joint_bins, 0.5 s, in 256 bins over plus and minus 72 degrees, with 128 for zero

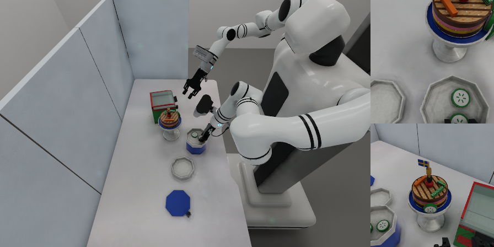R joints 0 76 -103 -110 72 47 -24, 368 -222 172, 54 45 -71, 64 -76 0, 37. L joints -69 -109 151 95 138 77 -259, 296 -18 87, 31 -14 -94, -41 -91 0, 30. Camera 375 431 730, 0 -64 -77, -100 -1 0

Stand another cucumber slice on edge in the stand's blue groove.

128 128 128 128 128 128 128 150 116 137 128 135 115 127 161 78
